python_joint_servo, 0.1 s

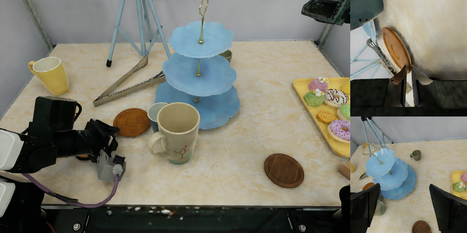R joints 25 31 56 -34 10 17, 225 -226 338, 95 25 -18, 20 -94 -28, 90. L joints -17 65 3 18 24 112, 242 192 16, 52 -59 -62, -40 47 -79, 8. Camera -126 15 477, 68 2 -74, 1 -100 -2
right.servo_j([0.438, 0.549, 0.972, -0.596, 0.179, 0.297])
right.gripper.move(0.090)
left.servo_j([-0.301, 1.128, 0.059, 0.321, 0.414, 1.950])
left.gripper.move(0.008)

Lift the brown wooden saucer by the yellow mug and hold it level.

left.servo_j([-0.295, 1.082, 0.080, 0.231, 0.408, 1.945])
left.gripper.move(0.000)
